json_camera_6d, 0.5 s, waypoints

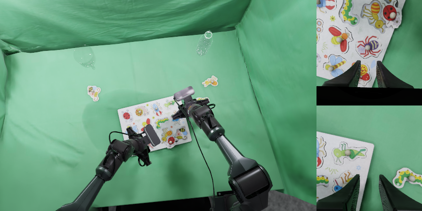R 121 3 996, -13 -14 98, 90 -44 5, 26. L -57 160 946, 23 8 97, 50 84 -19, 28. Camera 1037, 0 -19 -98
{"right": {"position": [0.121, 0.003, 0.996], "rotation": [-0.421, -0.888, -0.183, 0.898, -0.437, 0.053], "gripper": 0.026}, "left": {"position": [-0.057, 0.160, 0.946], "rotation": [0.831, -0.534, -0.158, 0.505, 0.842, -0.189], "gripper": 0.028}}

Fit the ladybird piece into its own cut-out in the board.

{"right": {"position": [0.210, -0.032, 1.013], "rotation": [-0.431, -0.885, -0.177, 0.889, -0.450, 0.084], "gripper": 0.027}, "left": {"position": [0.059, 0.160, 0.966], "rotation": [0.932, -0.181, -0.314, 0.128, 0.975, -0.183], "gripper": 0.028}}
